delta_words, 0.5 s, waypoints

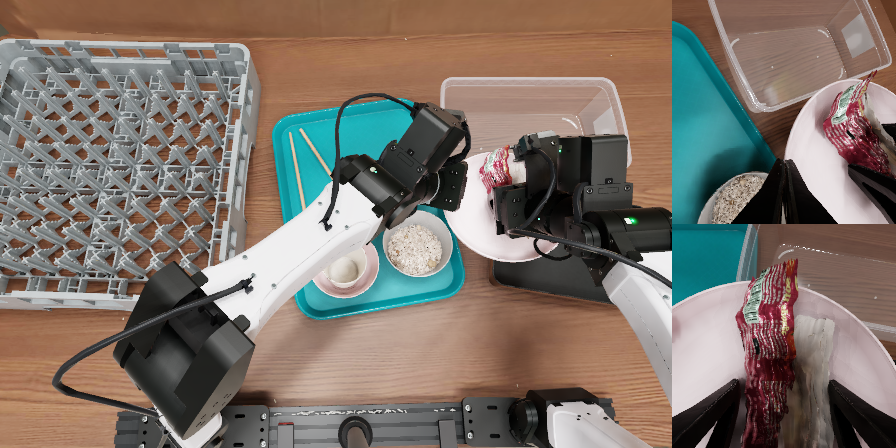R 259 627 257, -9 84 53, 98 -1 19, 62. L 163 623 288, 55 74 39, 82 -40 -41, 4. Camera 790, -1 95 33, 100 1 0

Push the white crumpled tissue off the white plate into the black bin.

R down 10 near 6 tipnear 1 close 7 L up 4 tipaway 1 close 4
